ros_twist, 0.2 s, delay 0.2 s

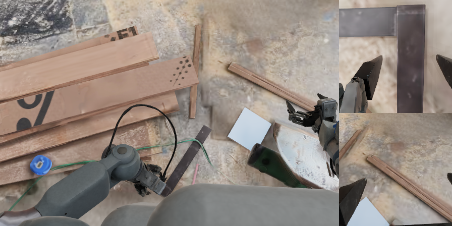R 424 -340 232, 79 19 -58, 26 -96 4, 101. L 143 113 19, -15 -27 -95, -87 50 -1, 67. Camera 101 59 1191, 25 1 -97, 5 -100 0

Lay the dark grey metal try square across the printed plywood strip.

right_twist: {linear: {x: 0.000, y: 0.000, z: 0.000}, angular: {x: 0.00, y: 0.00, z: 0.00}}
right_gripper: {position: 0.101}
left_twist: {linear: {x: -0.002, y: 0.001, z: 0.006}, angular: {x: 0.00, y: 0.00, z: 0.00}}
left_gripper: {position: 0.014}
